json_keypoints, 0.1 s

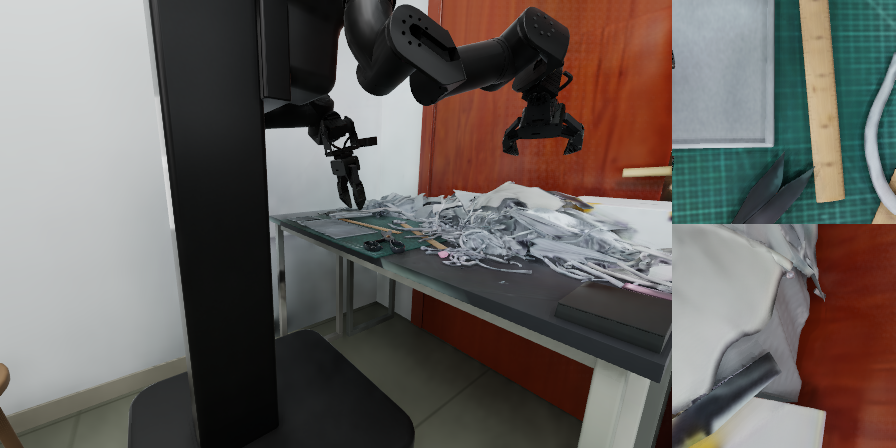R 492 -329 233, 79 23 -57, 27 -96 -1, 95. L 183 57 85, 27 -2 -96, -7 -100 0, 52. Camera -368 -639 213, 56 81 -20, 82 -57 0
{"right": {"points": [397.9, -356.6, 301.9, 476.7, -274.0, 233.6, 508.0, -384.3, 232.8]}, "left": {"points": [151.3, 59.2, 201.0, 180.7, 21.1, 85.3, 185.6, 93.0, 85.3]}}

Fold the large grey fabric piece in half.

{"left": {"points": [149.6, 54.4, 198.4, 177.9, 16.3, 82.4, 182.8, 88.3, 82.4]}}
